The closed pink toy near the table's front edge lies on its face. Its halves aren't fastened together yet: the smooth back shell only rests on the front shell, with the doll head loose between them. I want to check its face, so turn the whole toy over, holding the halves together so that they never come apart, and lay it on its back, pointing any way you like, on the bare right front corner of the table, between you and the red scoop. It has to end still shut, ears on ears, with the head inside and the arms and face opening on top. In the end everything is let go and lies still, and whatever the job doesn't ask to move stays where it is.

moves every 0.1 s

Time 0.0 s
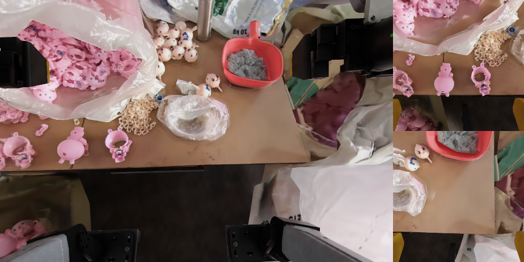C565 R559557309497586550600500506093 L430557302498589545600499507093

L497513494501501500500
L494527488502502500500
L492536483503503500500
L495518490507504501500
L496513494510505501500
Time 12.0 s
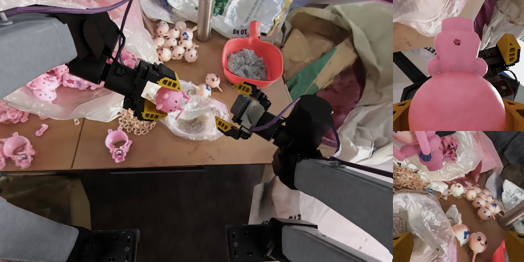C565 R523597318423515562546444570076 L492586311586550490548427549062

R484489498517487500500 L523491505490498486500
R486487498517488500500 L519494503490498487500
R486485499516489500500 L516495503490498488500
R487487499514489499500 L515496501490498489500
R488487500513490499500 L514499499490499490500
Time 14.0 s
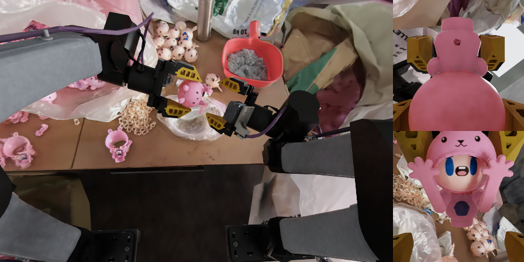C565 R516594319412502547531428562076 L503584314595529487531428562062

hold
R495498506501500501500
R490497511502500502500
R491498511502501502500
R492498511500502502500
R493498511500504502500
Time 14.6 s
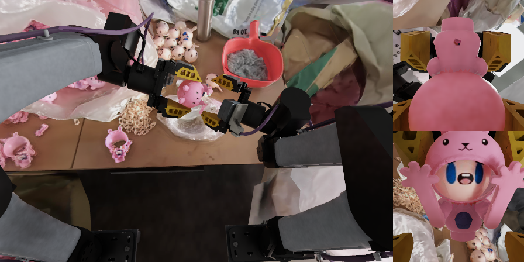C565 R511594321410500543529426561076 L503584314595529487531428562062

R492499512499504502500
R495501510498504502500
R497502510497505501500
R497502510497505501500
R496503510497505500500
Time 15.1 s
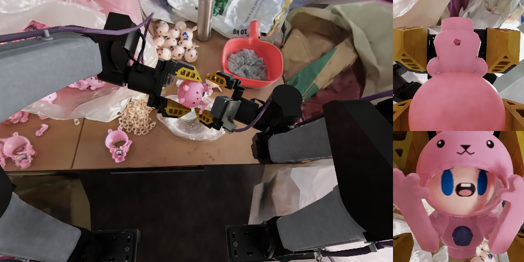C565 R508593323410500543529426560076 L503584313595529487531428562062

R497504509496504500500
R498504508496504500500
R500506507496504500500
R501507506495504500500
R503507506495504500500
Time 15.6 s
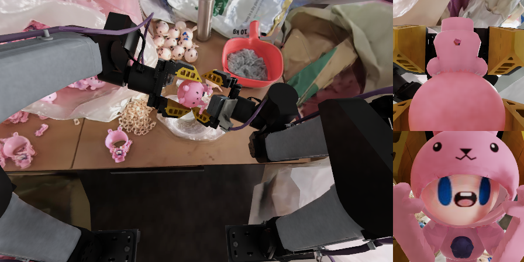C565 R506593324409499542529425560076 L503584313595529487531428562062

R503506506496504500500
R503506506496504500500
R503505506496504500500
R503504505496503500500
R502503503497502500500
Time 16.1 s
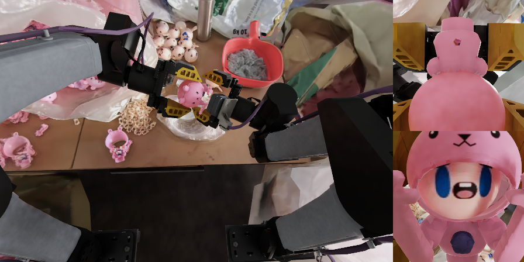C565 R506594325410500544530427561076 L503584313595529487531428562062

R501502502
hold
hold
hold
hold
hold
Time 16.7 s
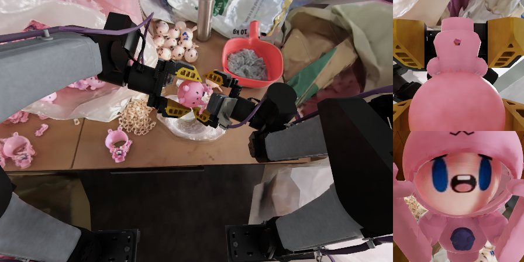C565 R507595325411501545531428562076 L503584313595529487531428562062

R500499500500500500460
R500499500500500500460
R500500500500500500468
R500499499500500500488
R500500498500500500493
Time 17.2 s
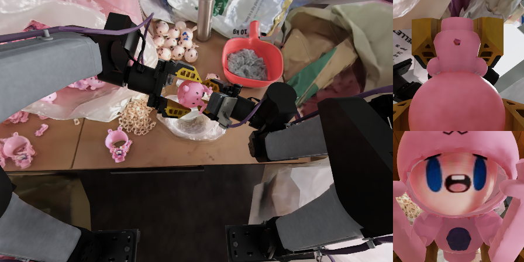C565 R507595325411501546531428562032 L503585313595530487531428562062

R500500498500500500493
R500500499500500500493
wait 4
L500500500500500500531
L500499500500500500531
L500500500500500500519
hold
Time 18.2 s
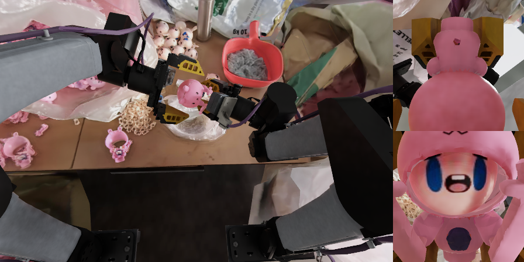C565 R507595325411501546531428562032 L503585313595530487531428562092

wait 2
L489500508500496500500
L478500515500492500500
R514497492496501497490 L470500519500490500500
R527494487491503493490 L465500521500488500500
R529492486492503493490 L473500516500491500500
R533496486489502490504 L479500511500493500500
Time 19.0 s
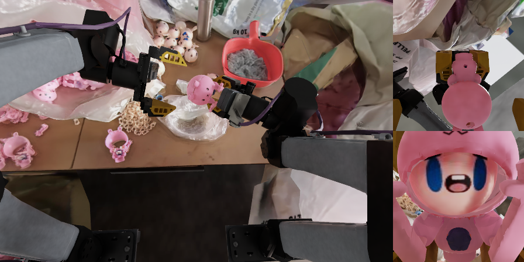C565 R514590323414506551532429563032 L494585319595530498524428565092

R534512483481501488500 L483500509499494500500
R527514486482500490490 L486500507499496500500
R528507487484499490490 L490500505499497500500
R531509485482498490490 L494500503
R528505487485498491490 L495501501
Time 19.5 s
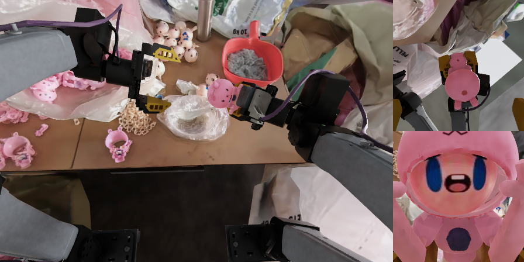C565 R528593321421529554529441575032 L491584321595530501522427565092

R530504485486498491504 L495501501
R530506481484498491500 L495501501
R527504484487498493490 L496501501
R530510487485499492490 L498501500
R531516486482500492490
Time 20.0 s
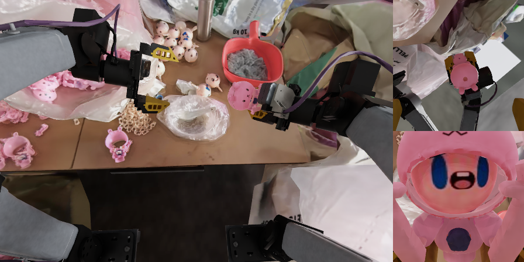C565 R541595318427547550526451583032 L490584322595530502521428566092

R528513489484500493490
R531514490484500492490
R532516491483500491504
R528513493486500493490
R528517492485501493493
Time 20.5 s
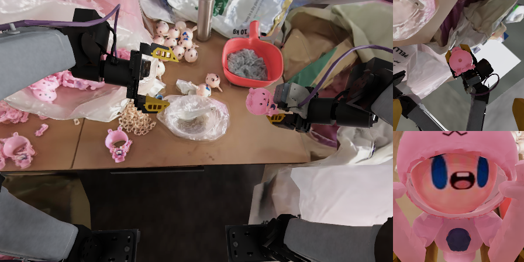C565 R555601316437565543525464590032 L490584322595530502521428566092

R529520492484502492493
R525517495486502494493
R526521496485502493490
R526525496483502492490
R523521497486502494490
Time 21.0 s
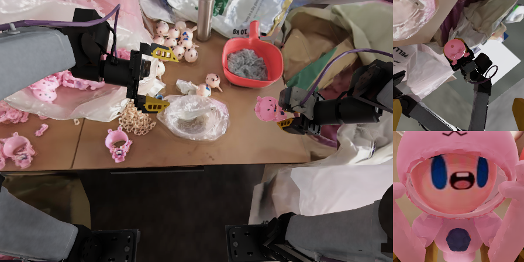C565 R565610315447578533526478594032 L490584322595530502521428566092

R522527496484503493504
R522531496483504492500
R518527497485504494490
R515529499486505494490
R512526501488505494490
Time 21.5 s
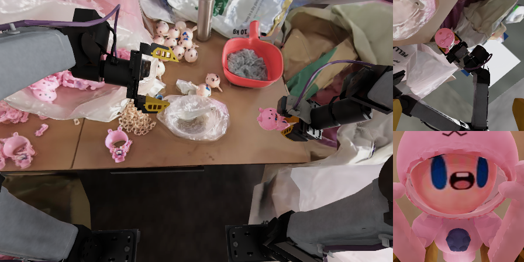C565 R572621313457588519529493596032 L490584322595530502521428566092

R511526503489504494504
R508525503490503495500
R505518504493502496490
R504514505496502498490
R502512504497501500504
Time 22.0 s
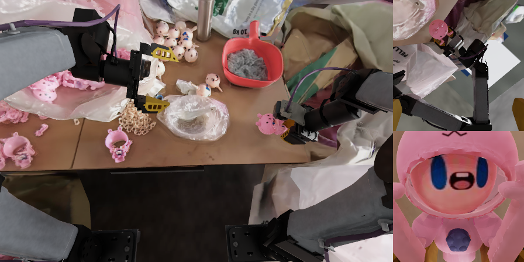C565 R575629313465593513532499595032 L490584322595530502521428566092

R501513503
R499514501497500502490
R498510501498500502490
R497510500498500502490
R496512498497500503504
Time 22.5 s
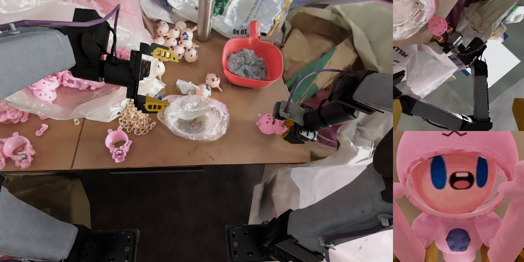C565 R577631314467593514533498594032 L490584322595530502521428566092

R495514497497499504500
R494513495496499504490
R493511494496499504490
R493509494496499504490
R493509494496499504504
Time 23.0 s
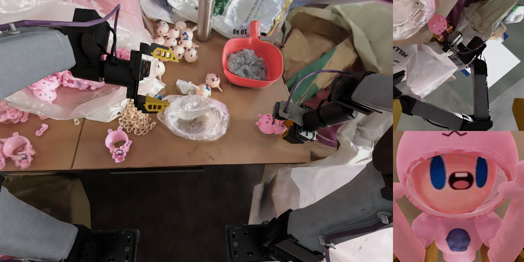C565 R577632315467593514533498594032 L490585322595530502521428566092

R493509494496499504500
R493509494496499504490
R493509494496499504490
R493509494496499504504
R493509494496499504500
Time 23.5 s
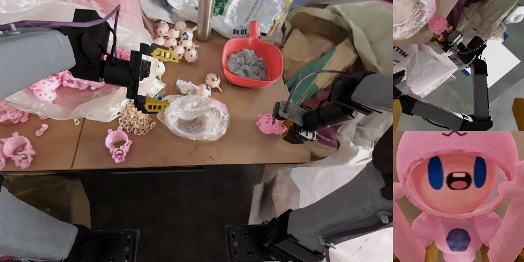C565 R577632315467593514533498594032 L490585322595530502521428567092

R493509494496499504490
R493509494496499504508
R493509494496499504500
R493509494496499504500
R493508494496499504500
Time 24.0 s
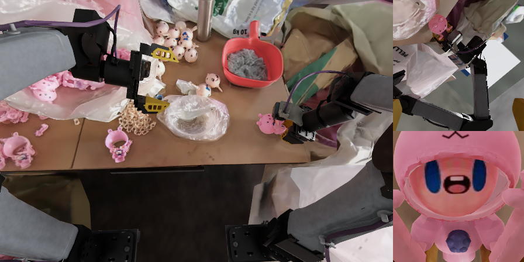C565 R577633315467593514533498594032 L490585322595530502521428567092

R493507494496499504500
R495502497499499504500
R497498501501500503500
R495494497500500504538
R493491494498500505538
R494485495500500504521
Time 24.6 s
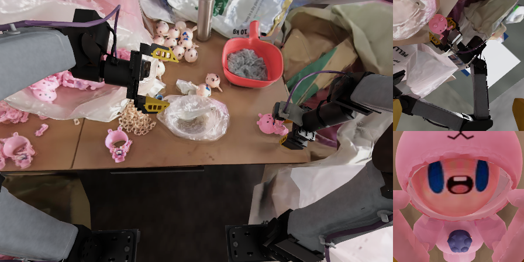C565 R577633314467593513533498594069 L490585322595530502521428567092

R495480497502500503500
R500464497502500503500
R505448496501499503500
R512436494500499503500
R518432491499499503500
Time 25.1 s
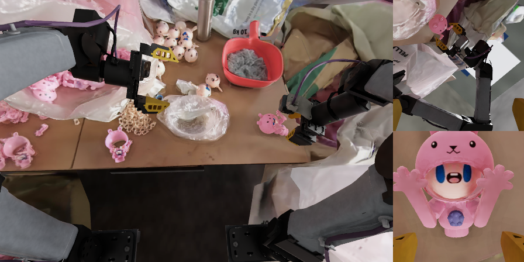C565 R580623315467593513534499594069 L490585322595530502521428567092

R511449486498498503500
R501467485497497504500
R494480485497496503500
R495483490499497502500
R498483495
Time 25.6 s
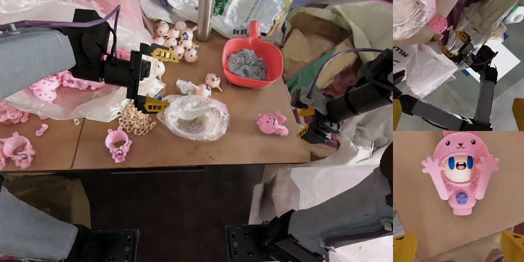C565 R581616312464593509534504594069 L490585322595530502521428567092

R499483496
R499484498
R500488499
R500493499
hold
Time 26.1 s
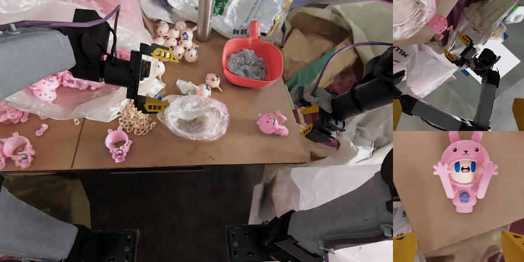C565 R581612311464593510532502595069 L490585322595530502521428567092

hold
hold
hold
hold
hold
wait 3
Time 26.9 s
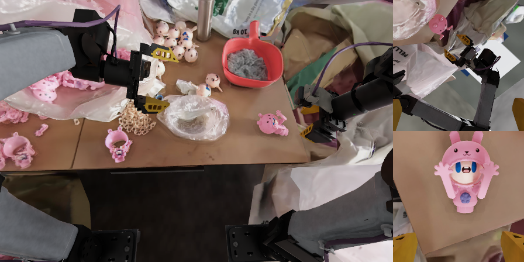C565 R581612311464593510532502595069 L490585322595530502521428567092

hold
hold
hold
hold
hold
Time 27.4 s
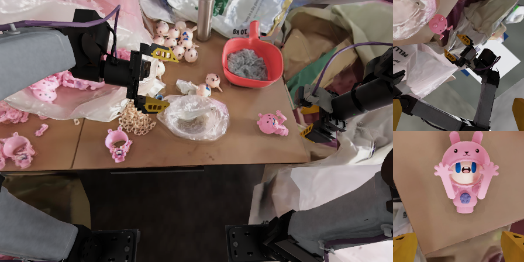C565 R581612311463593510532502595069 L490585322595530502521428567092

hold
hold
hold
hold
hold
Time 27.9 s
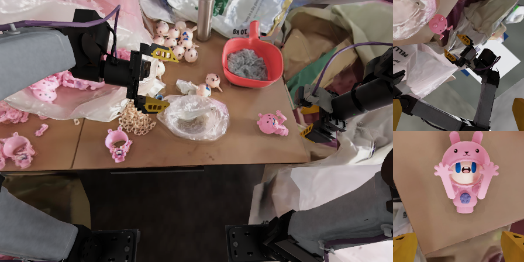C565 R581612311463593510532502595069 L490585322595530502521428567092

done
